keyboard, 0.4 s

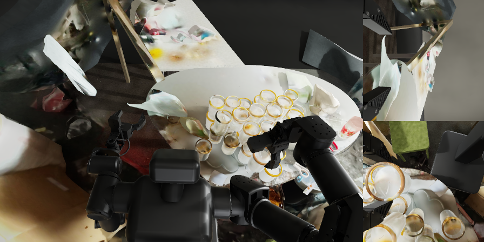R 350 853 365, 0 100 -1, -28 1 96, 80. L -240 943 656, 17 26 95, 98 -1 -17, 108. Camera 1103, 1 85 53, 100 -1 0

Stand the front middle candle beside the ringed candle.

R> d57 e7 x13
